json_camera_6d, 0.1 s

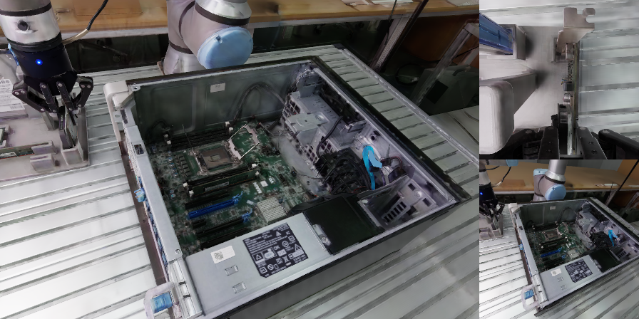R -348 -82 587, -12 68 72, 93 -19 33, 16. Camera 490, 14 -65 -75
{"arm": {"position": [-0.348, -0.082, 0.587], "rotation": [-0.358, -0.711, 0.606, 0.926, -0.185, 0.330], "gripper": 0.016}}

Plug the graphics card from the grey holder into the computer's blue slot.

{"arm": {"position": [-0.349, -0.084, 0.584], "rotation": [-0.358, -0.710, 0.606, 0.926, -0.183, 0.331], "gripper": 0.000}}
